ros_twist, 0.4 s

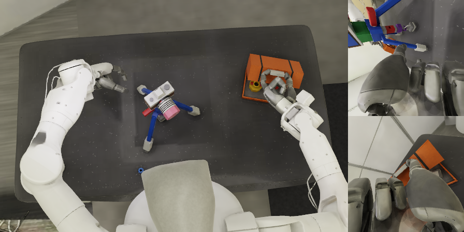R 540 -390 157, 95 -31 -11, -31 -95 -1, 49, tips -52 -69 198, -50 -126 197, -23 -77 97, -4 -81 91, 15 -88 82. L 549 160 146, -41 -58 -70, 81 11 -57, 59, tips -50 65 200, -50 135 199, -21 75 100, -1 76 94, 18 83 84. Camera 75 26 1538, 24 -2 -97, -10 -100 0

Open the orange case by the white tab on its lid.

right_twist: {linear: {x: 0.054, y: -0.016, z: 0.015}, angular: {x: 0.03, y: 0.12, z: 0.01}}
right_gripper: {position: 0.043}
right_thumb: {thumb_x: 0.000, thumb_y: 0.000, thumb_z: 0.000}
right_index: {index_x: 0.000, index_y: 0.000, index_z: 0.000}
right_middle: {middle_x: 0.000, middle_y: 0.000, middle_z: 0.000}
right_ring: {ring_x: 0.000, ring_y: 0.000, ring_z: 0.000}
right_little: {little_x: 0.000, little_y: 0.000, little_z: 0.000}
left_twist: {linear: {x: 0.000, y: 0.000, z: 0.000}, angular: {x: 0.00, y: 0.00, z: 0.00}}
left_gripper: {position: 0.058}
left_thumb: {thumb_x: 0.000, thumb_y: 0.000, thumb_z: 0.000}
left_index: {index_x: 0.000, index_y: 0.000, index_z: 0.000}
left_middle: {middle_x: 0.000, middle_y: 0.000, middle_z: 0.000}
left_ring: {ring_x: 0.000, ring_y: 0.000, ring_z: 0.000}
left_little: {little_x: 0.000, little_y: 0.000, little_z: 0.000}
